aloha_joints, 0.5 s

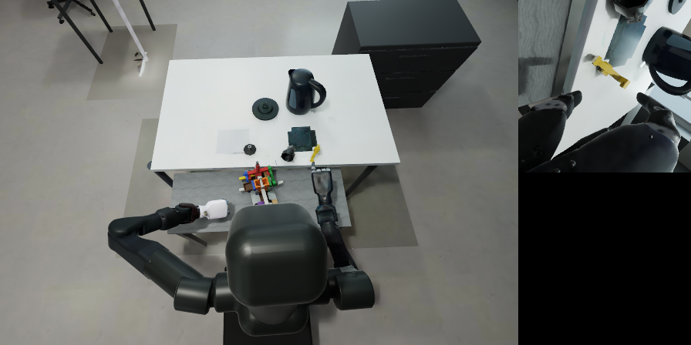R joints -7 -18 10 -22 -90 8 7, 468 -223 119, 80 -13 -58, 59 35 73, 58, tips -1 91 170, -5 168 181, -10 98 117, -31 99 119, -48 100 120. L joints -56 63 -96 -10 77 -6 19, 340 218 -34, 48 5 -88, -13 -98 -13, 39, tips -7 107 159, -6 170 168, 8 110 110, 33 113 109, 41 114 111. Camera 40 24 1092, 40 1 -92, -2 -100 -2
[-0.970, 1.101, -1.677, -0.177, 1.349, -0.112, 0.332, 0.44, -0.007, 0.107, 0.159, -0.006, 0.170, 0.168, 0.008, 0.110, 0.110, 0.033, 0.113, 0.109, 0.041, 0.114, 0.111, -0.122, -0.319, 0.166, -0.386, -1.579, 0.146, 0.126, 0.66, -0.001, 0.091, 0.170, -0.005, 0.168, 0.181, -0.010, 0.098, 0.117, -0.031, 0.099, 0.119, -0.048, 0.100, 0.120]

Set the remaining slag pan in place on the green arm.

[-0.958, 1.108, -1.669, -0.173, 1.312, -0.078, 0.364, 0.00, -0.007, 0.107, 0.159, -0.006, 0.170, 0.168, 0.008, 0.110, 0.110, 0.033, 0.113, 0.109, 0.041, 0.114, 0.111, -0.135, -0.308, 0.177, -0.405, -1.593, 0.142, 0.174, 0.72, -0.001, 0.091, 0.169, -0.005, 0.167, 0.181, -0.010, 0.098, 0.117, -0.031, 0.099, 0.119, -0.048, 0.100, 0.120]
